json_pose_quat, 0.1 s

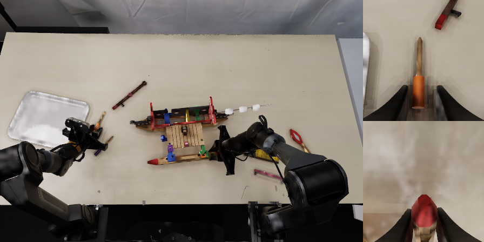R 212 -127 35, -6 49 -87, -99 -12 0, 22. L 311 296 13, 70 -28 -65, -35 -94 2, 24. Camera 7 2 933, 34 -2 -94, 0 -100 2
{"right": {"position": [0.212, -0.127, 0.035], "rotation": [0.169, -0.722, 0.643, 0.192], "gripper": 0.022}, "left": {"position": [0.311, 0.296, 0.013], "rotation": [0.082, 0.895, -0.159, 0.408], "gripper": 0.024}}

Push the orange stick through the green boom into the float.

{"right": {"position": [0.211, -0.127, 0.035], "rotation": [0.169, -0.721, 0.644, 0.192], "gripper": 0.000}, "left": {"position": [0.317, 0.298, 0.016], "rotation": [0.076, 0.892, -0.158, 0.416], "gripper": 0.025}}
